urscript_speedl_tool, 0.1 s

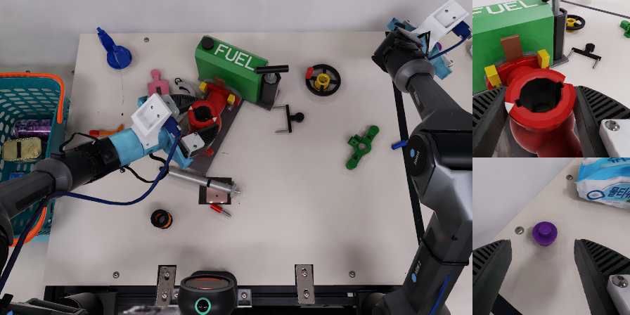R 440 656 457, 65 60 46, 59 -1 -81, 59. L -74 627 274, 74 42 53, 58 0 -82, 60. Camera 709, -1 96 28, 100 1 0

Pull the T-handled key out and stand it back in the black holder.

speedl(in_tool([0.000, 0.000, 0.000, 0.00, 0.00, 0.00]), a=5) # right
rq_move(98) # right
speedl(in_tool([0.009, 0.010, 0.016, 0.06, 0.00, -0.02]), a=5) # left
rq_move(203) # left
